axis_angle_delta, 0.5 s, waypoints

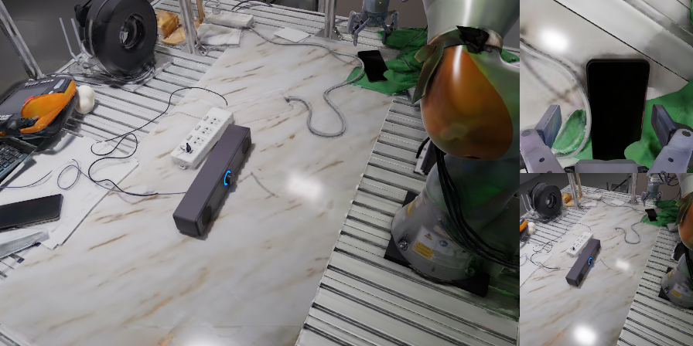R 353 -595 55, -1 6 -100, -86 -51 -2, 88. Camera 84 569 750, 35 -57 -74, -88 -47 -5

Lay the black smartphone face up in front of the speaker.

position: -0.6 -1.2 -2.2; rotation: -0.66 0.60 0.45 1.1
